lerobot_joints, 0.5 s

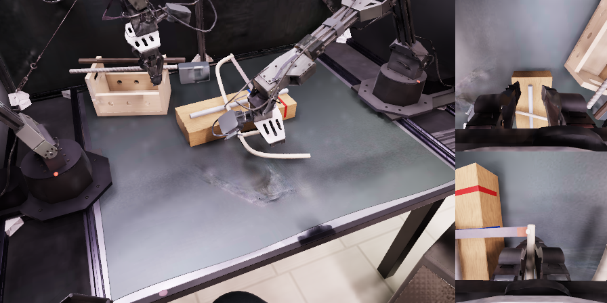R joints 11 37 -10 -16 81 21, -23 -37 21, 30 -22 -93, -95 5 -32, 1. L joints 19 -22 30 -1 73 15, 88 215 193, 0 -14 -99, 100 2 0, 29. Camera -619 305 596, 68 -26 -68, -36 -93 -1
{"right_j1.pos": 10.6, "right_j2.pos": 36.9, "right_j3.pos": -10.3, "right_j4.pos": -15.9, "right_j5.pos": 80.8, "right_j6.pos": 21.0, "right_grip.pos": 2, "left_j1.pos": 19.2, "left_j2.pos": -22.3, "left_j3.pos": 30.0, "left_j4.pos": -1.1, "left_j5.pos": 72.9, "left_j6.pos": 15.3, "left_grip.pos": 54}

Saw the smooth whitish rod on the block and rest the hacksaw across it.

{"right_j1.pos": 10.4, "right_j2.pos": 36.5, "right_j3.pos": -10.1, "right_j4.pos": -16.0, "right_j5.pos": 80.6, "right_j6.pos": 21.2, "right_grip.pos": 0, "left_j1.pos": 19.2, "left_j2.pos": -22.3, "left_j3.pos": 30.0, "left_j4.pos": -1.1, "left_j5.pos": 72.9, "left_j6.pos": 15.3, "left_grip.pos": 56}
